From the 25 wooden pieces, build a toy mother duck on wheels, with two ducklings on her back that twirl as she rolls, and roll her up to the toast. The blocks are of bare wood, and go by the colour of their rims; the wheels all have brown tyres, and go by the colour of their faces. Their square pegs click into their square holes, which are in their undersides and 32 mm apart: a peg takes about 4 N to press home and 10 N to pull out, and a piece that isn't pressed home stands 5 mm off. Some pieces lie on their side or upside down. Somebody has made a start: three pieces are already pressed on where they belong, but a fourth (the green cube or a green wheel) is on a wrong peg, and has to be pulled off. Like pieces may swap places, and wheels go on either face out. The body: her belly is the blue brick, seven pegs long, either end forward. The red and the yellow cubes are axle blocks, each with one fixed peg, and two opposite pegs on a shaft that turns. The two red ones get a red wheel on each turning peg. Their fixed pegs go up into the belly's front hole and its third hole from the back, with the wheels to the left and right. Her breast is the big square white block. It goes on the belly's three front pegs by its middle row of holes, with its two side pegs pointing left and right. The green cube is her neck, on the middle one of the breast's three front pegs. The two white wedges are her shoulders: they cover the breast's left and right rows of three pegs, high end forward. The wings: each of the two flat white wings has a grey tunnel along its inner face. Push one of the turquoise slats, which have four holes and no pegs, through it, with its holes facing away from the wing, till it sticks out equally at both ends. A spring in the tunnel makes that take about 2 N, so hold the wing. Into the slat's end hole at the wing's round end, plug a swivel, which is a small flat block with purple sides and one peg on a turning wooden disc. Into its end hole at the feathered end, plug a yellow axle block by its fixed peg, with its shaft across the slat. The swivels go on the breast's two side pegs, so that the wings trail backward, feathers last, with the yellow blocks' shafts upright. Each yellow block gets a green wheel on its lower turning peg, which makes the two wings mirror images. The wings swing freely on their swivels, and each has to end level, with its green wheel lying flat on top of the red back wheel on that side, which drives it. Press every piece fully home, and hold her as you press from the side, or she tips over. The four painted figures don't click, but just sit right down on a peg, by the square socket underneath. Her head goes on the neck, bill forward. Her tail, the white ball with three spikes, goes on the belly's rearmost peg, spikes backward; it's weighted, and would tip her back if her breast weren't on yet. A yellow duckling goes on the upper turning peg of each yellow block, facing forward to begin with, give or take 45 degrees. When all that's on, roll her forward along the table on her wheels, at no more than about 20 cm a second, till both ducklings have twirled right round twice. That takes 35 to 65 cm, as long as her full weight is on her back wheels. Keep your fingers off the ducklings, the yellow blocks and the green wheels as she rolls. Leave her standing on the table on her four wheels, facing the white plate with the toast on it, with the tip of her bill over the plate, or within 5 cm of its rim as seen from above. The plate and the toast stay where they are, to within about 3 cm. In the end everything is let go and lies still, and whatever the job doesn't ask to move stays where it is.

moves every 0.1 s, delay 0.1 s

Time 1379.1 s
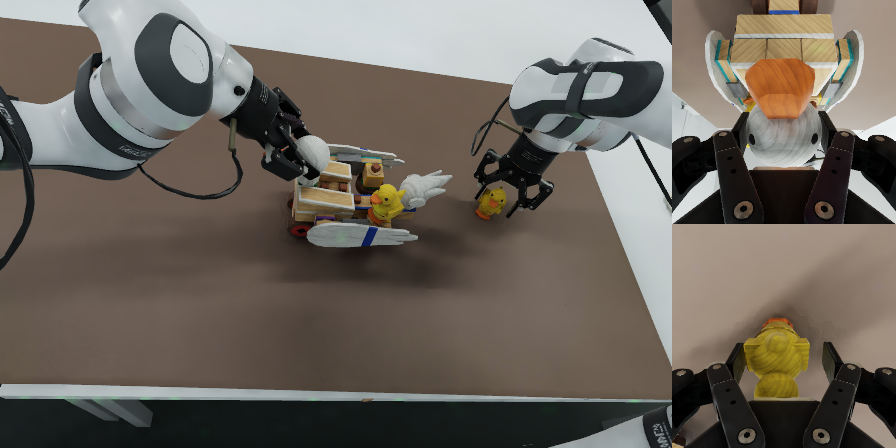C556 R612674379487597479584499446068e608548291 L518634364571570504495500600063e416543268

R498498504499501502460 L498511503
R499498501499500501460 L498511503
R499498498499500501460 L498511503
R500498497499500501460 L498511503
